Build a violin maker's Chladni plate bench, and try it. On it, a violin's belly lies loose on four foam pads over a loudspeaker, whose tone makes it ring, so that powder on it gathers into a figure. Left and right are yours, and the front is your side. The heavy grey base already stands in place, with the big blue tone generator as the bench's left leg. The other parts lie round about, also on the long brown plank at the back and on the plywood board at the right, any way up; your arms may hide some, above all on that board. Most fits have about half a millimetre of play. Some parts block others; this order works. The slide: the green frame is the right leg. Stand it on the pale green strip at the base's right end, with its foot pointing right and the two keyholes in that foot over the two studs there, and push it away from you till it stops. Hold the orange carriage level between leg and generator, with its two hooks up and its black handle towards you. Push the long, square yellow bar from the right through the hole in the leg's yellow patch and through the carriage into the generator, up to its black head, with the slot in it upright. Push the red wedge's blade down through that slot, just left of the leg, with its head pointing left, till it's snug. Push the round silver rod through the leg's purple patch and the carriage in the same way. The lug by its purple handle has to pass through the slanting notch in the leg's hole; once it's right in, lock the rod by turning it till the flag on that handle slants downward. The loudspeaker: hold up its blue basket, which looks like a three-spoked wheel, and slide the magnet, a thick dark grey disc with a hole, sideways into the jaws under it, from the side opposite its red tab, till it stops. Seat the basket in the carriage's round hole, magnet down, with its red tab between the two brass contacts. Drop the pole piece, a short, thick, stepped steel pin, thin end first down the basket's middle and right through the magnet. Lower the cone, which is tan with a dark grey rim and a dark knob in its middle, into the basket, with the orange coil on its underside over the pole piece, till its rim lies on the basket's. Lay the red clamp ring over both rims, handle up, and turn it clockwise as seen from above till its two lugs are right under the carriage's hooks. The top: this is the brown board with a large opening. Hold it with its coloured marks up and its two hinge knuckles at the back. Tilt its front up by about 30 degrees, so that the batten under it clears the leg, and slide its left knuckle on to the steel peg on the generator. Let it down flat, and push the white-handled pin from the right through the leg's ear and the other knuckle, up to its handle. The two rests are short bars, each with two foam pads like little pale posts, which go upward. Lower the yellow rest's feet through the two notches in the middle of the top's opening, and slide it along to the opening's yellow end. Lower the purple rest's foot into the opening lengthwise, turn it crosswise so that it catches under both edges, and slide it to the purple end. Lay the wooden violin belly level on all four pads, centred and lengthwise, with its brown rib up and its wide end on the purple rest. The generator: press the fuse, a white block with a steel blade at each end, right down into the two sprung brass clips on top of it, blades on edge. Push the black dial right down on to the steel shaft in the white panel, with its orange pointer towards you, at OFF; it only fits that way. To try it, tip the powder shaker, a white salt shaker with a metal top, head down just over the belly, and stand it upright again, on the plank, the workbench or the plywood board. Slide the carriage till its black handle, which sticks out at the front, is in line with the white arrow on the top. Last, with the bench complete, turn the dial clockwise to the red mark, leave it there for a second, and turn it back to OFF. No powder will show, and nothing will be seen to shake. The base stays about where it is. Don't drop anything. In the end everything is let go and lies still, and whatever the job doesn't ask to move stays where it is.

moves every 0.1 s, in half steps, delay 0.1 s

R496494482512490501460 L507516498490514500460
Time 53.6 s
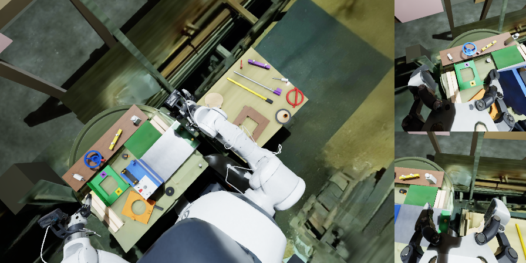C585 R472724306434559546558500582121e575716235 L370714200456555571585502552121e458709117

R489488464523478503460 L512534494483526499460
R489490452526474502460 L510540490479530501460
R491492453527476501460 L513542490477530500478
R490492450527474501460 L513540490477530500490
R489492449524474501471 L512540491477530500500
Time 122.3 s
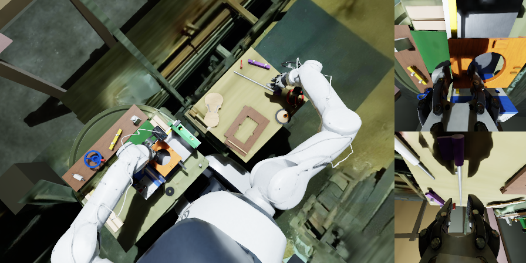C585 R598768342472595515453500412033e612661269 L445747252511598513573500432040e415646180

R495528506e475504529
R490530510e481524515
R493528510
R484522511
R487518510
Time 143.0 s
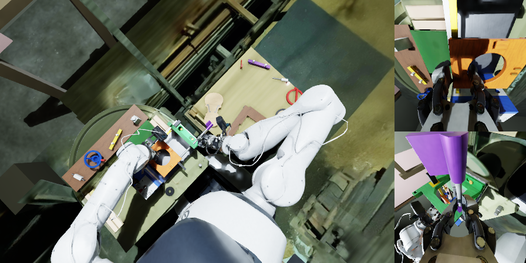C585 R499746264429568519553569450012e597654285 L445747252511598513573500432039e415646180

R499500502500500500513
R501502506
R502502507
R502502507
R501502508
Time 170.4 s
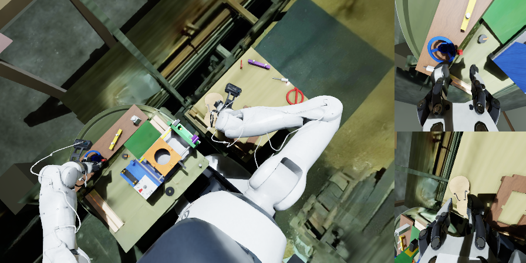C585 R531748313499580560591525468033e603662279 L376744236502599514600499491044e406651162

R535522539518496486500
R535526537517496488500
R538526549521496486500
R535528539518498486500
R534528538518496486500
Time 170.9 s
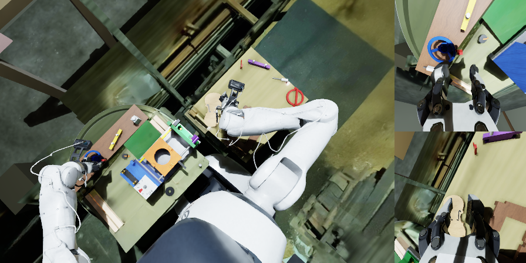C585 R541753327506565575596518477033e603668277 L376744236502599514600499491044e406651162

R536530548521494486500e492524497
R534528541517496488500e491520498
R533528543520496487500
R532530550522496487500
R534532541517498488500
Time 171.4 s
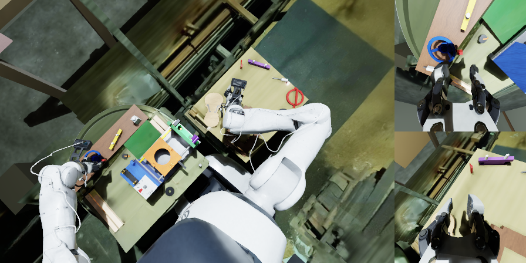C585 R549759340508548587598511485033e601675275 L376744236502599514600499491044e406651162

R533530543517496488500
R533530545521496486500
R533530540520498487500
R519520522509498494500
R515516519506498495500
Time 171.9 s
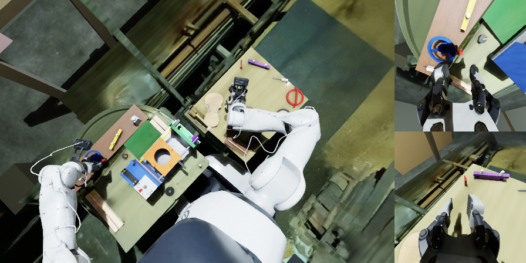C585 R556765349510533594599503489033e597683272 L376744236502599514600499491044e406651162

R514514521510498493500
R514518518508498493500
R512514514506498495500
R510510513505500496500
R507510510505500496500
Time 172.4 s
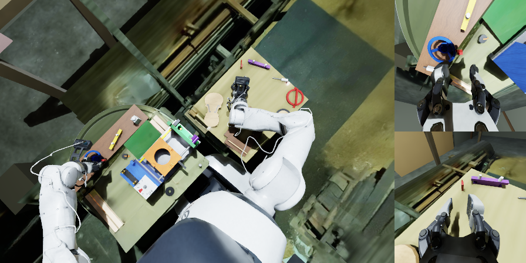C585 R559768354509526596600499491033e595687272 L376744236502599514600499491044e406651162

R504510508
R505510506504498498500
R506508509505498496500
R505508506
R502506501
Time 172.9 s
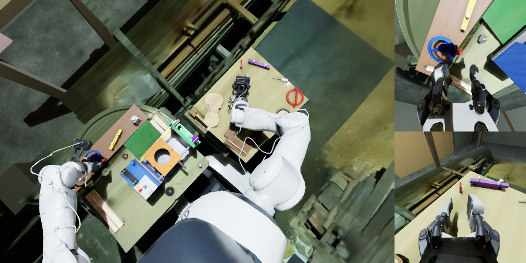C585 R561769357509521597600497491033e593690271 L376744236502599514600499491044e406651162

R498504499
R498504499
R498504499
R500504497
R498504496
R498504496
R498504496
R498504496
R498504496
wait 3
R503508525
R508514549501498498500
R507504543
